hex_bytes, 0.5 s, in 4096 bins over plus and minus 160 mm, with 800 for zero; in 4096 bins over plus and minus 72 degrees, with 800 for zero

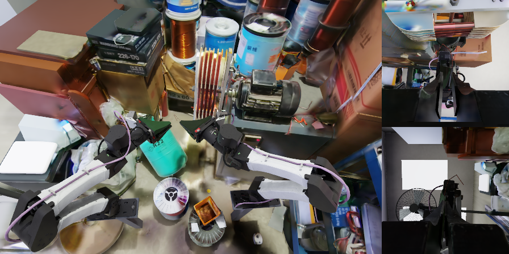R -27 615 430, -69 -2 72, -2 100 0, 1. L -94 626 428, 70 3 72, -4 -100 7, 14. Camera 1396, 0 83 55, 100 0 0

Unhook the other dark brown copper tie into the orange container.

8008028037FD7F3805FFF800800800800800800D7C
